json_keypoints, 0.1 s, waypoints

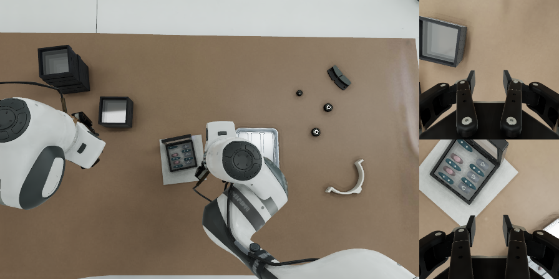R 491 -14 89, 9 15 -98, 77 -64 -2, 38. L 526 297 151, 3 1 -100, -97 -23 -3, 44. Camera 427 7 886, 15 -3 -99, 0 -100 3
{"right": {"points": [480.3, -31.8, 206.9, 469.3, 4.4, 89.5, 513.5, -32.5, 88.0]}, "left": {"points": [522.4, 296.4, 270.9, 495.1, 289.9, 149.8, 557.7, 304.6, 152.0]}}

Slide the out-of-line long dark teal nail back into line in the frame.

{"right": {"points": [481.3, 26.3, 200.2, 492.1, 66.1, 83.9, 520.5, 15.8, 83.6]}, "left": {"points": [523.9, 296.2, 271.4, 496.2, 290.1, 150.4, 558.4, 305.1, 152.4]}}
